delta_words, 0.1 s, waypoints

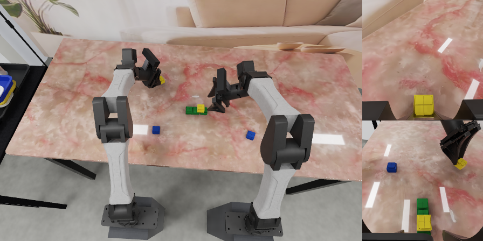R 130 691 446, -82 56 13, 9 -9 99, 63. L -111 743 602, 65 58 48, 58 3 -82, 29. Camera 787, 1 89 46, 100 -1 0

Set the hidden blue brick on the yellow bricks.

R right 57 down 2 near 34 tipaway 0 close 1 L right 36 up 26 near 45 tipaway 1 cw 10 close 6
